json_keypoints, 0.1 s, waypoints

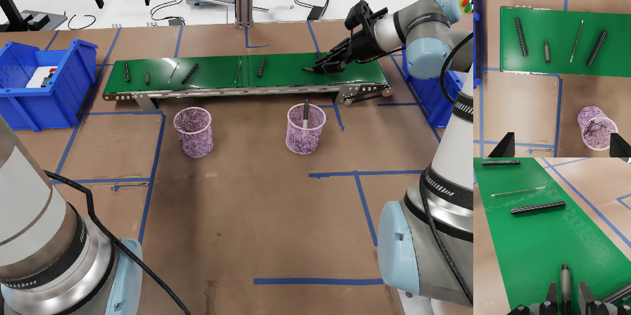R 615 -200 90, 31 69 -65, 91 -41 -1, 23. L 520 250 316, 0 0 -100, 6 -100 0, 89. Camera -123 23 614, 63 1 -78, -1 -100 -3
{"right": {"points": [578.0, -282.6, 168.8, 595.6, -190.9, 90.4, 634.6, -208.6, 90.2]}, "left": {"points": [520.1, 250.2, 436.2, 523.5, 196.1, 316.2, 517.1, 304.5, 316.3]}}

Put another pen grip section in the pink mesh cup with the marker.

{"right": {"points": [578.5, -278.0, 163.4, 598.2, -187.4, 84.6, 634.7, -204.3, 84.5]}}
